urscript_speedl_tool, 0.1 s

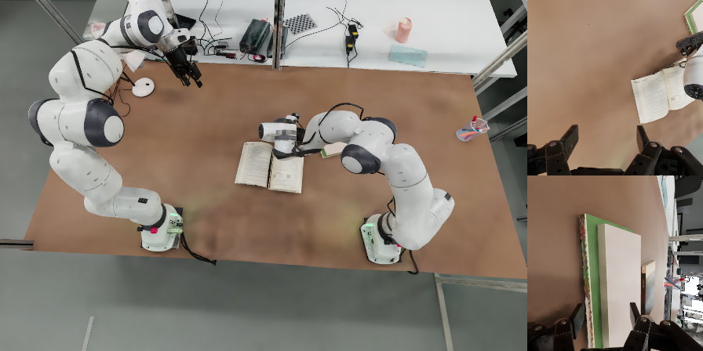R 278 1145 646, 84 50 21, 48 -87 13, 60. L -307 853 737, 31 91 -26, 82 -40 -41, 74. Camera 1190, 0 94 34, 100 0 0

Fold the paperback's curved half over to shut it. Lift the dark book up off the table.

speedl(in_tool([-0.011, 0.130, -0.015, 0.37, -0.37, 0.58]), a=5) # right
rq_move(81) # right
speedl(in_tool([0.020, 0.067, 0.149, -0.28, -0.22, 0.25]), a=5) # left
rq_move(40) # left
